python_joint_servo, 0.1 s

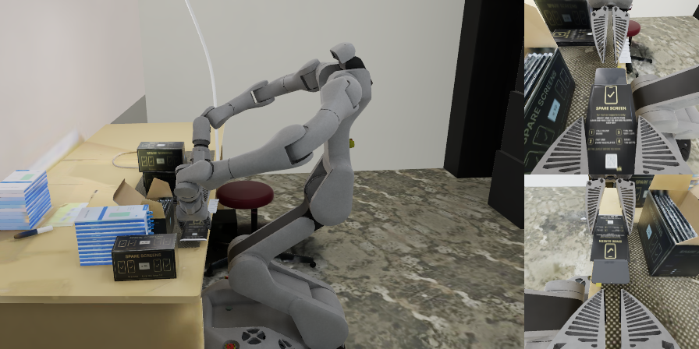R joints -24 -51 -79 -96 33 -26 47, 256 -9 39, 4 63 -78, 100 -4 2, 24. L joints 24 59 81 -77 -32 -1 -65, 259 161 40, -2 -65 -76, -100 3 0, 84. Base. Camera 148 1792 823, -7 -94 -34, -100 8 0
right.servo_j([-0.427, -0.884, -1.387, -1.670, 0.583, -0.446, 0.816])
right.gripper.move(0.024)
left.servo_j([0.421, 1.038, 1.407, -1.337, -0.558, -0.020, -1.133])
left.gripper.move(0.084)
base.move(0.000, 0.000, 0.000)

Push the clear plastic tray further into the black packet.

right.servo_j([-0.428, -0.884, -1.387, -1.675, 0.583, -0.450, 0.813])
right.gripper.move(0.025)
left.gripper.move(0.079)
